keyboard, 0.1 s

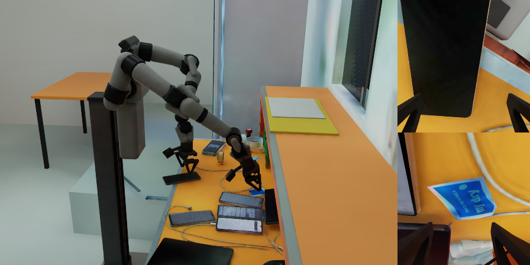R 252 788 1511, 45 89 -3, 7 0 100, 62. L -57 789 1677, -2 100 -3, -42 1 91, 89. Camera 828, 0 34 94, 100 0 0

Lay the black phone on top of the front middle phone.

R> x1 L> a1 f1 s3
